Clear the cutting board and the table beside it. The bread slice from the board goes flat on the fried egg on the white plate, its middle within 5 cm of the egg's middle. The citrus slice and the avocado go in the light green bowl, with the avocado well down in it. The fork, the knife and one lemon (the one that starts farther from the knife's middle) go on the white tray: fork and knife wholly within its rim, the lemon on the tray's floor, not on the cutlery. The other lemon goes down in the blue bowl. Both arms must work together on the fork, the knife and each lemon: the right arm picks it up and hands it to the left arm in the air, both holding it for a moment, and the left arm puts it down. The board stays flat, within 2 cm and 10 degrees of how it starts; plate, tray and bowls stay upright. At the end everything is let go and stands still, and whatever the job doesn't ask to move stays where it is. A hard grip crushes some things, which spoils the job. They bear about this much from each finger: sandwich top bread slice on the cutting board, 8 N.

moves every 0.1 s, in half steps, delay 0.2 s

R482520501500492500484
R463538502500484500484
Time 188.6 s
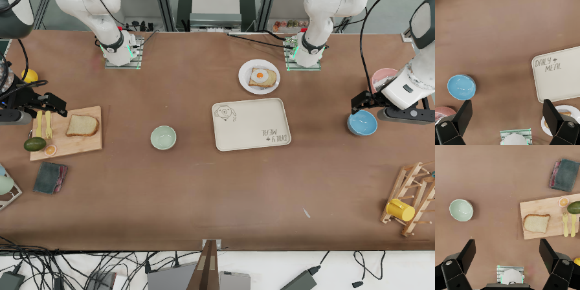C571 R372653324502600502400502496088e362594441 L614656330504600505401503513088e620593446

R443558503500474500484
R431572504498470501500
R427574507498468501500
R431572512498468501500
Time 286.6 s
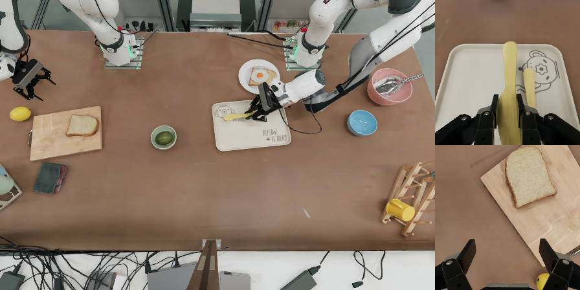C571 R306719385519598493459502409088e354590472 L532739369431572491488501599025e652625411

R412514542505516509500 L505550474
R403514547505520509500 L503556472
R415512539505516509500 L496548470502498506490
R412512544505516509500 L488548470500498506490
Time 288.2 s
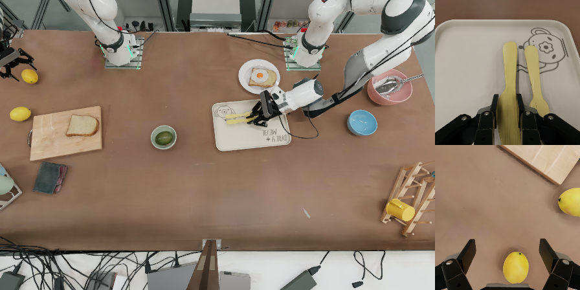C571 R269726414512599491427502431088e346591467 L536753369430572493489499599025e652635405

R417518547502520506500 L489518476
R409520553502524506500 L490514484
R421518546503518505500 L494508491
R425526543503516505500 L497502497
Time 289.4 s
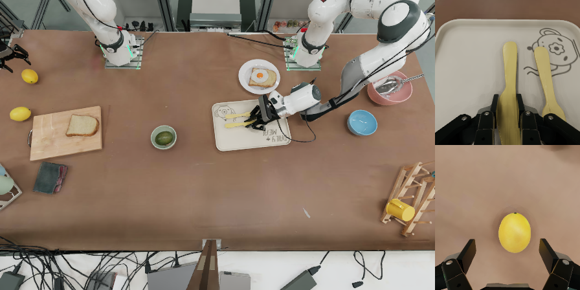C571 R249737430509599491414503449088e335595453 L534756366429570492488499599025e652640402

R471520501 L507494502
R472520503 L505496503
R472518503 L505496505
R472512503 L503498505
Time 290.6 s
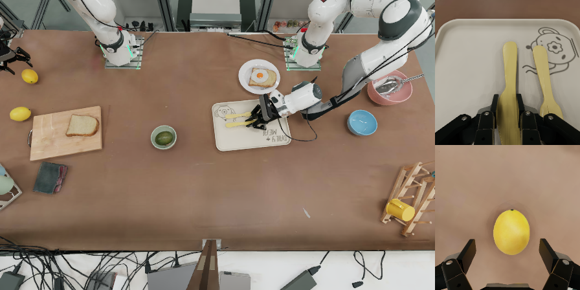C571 R247741431507599491414502449088e331598448 L535755366429570492489500599025e652638403

hold
hold
hold
hold
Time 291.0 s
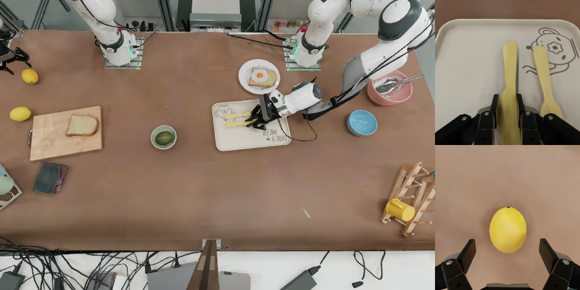C571 R245742431506599492414501449088e330598447 L535755366429570492488500599025e652638403

hold
R502516499 L499502498500500500519
R502534499 L499502498500500500519
R501550502 L499502498500500500519
R502564506 L499502498500500500512
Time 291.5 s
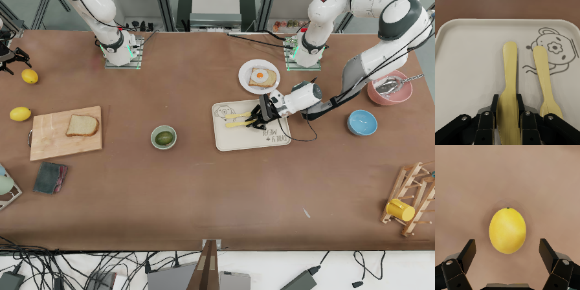C571 R245742431506599491414501449088e330599447 L535755366429570492488500599029e652638403

R500566508 L506488498
R498562507 L515476500
R495542503 L523462500
R494522502 L532452504
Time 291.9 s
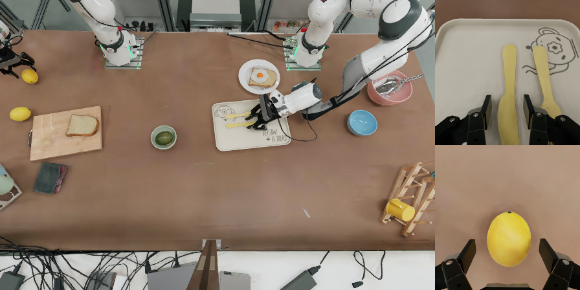C571 R246750431506599491414501449088e326602443 L535755366429570492488499599044e653638403

R494508500 L536444509
R495498497 L534444512
R498496499 L528448513
L522456513496504499500
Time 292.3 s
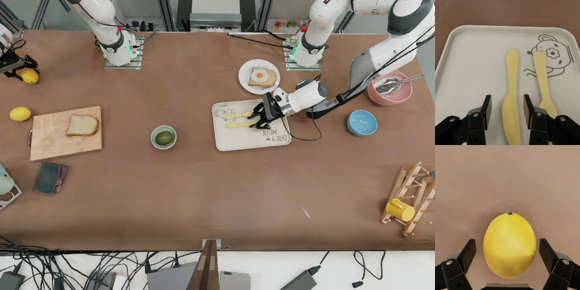C571 R246755431506599492414502449088e323604440 L538748365429570492487498599044e659637407

L517464510496504499500
L512470507496504499500
L512474505494504500500
L509474504494504500500
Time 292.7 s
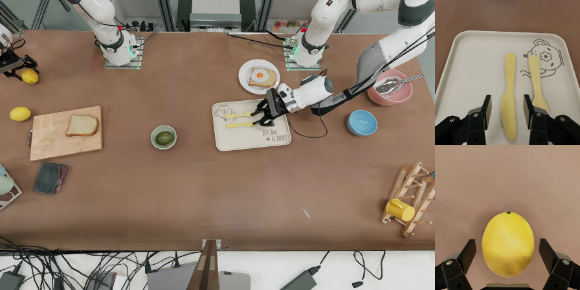C571 R245755432506599492414501449088e323604440 L540742366429570493487497599044e665635412

L509476502494502500500
L511476501493502498500
R502496499498500501460 L510482499493502498500
R502496499498500501460 L510486499495502497500
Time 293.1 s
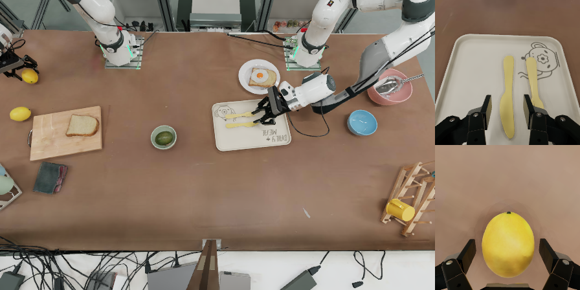C571 R245755431506599492414501449088e323604440 L541739367429570493488497599044e668634415

R502496499500500500460 L510490499
R502496499500500500460 L508492498
R504498499500500500460 L508492498
R504498499500500500460 L508494498
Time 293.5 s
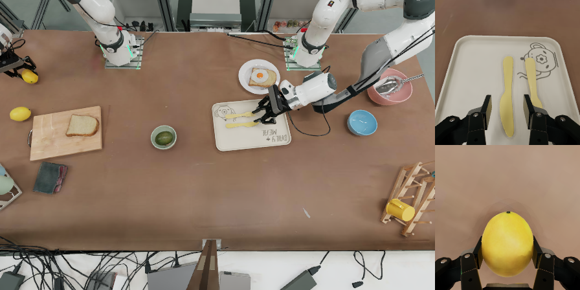C571 R245755431506599491414501449062e323604440 L541738367429570493488498599044e668633416

R504498499500500500460 L508494498
R502498499500500500460 L506496498
L504496499
hold
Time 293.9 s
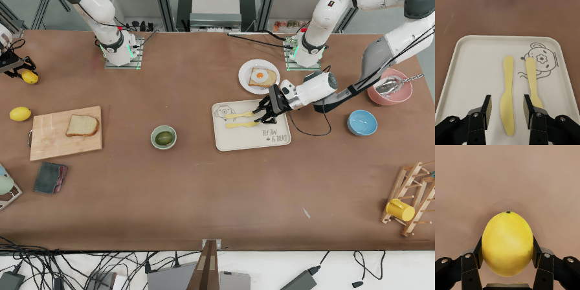C571 R245755431506599491414501449062e323604440 L542738367429570493488498599044e668632416

hold
hold
R504500501
R505500503
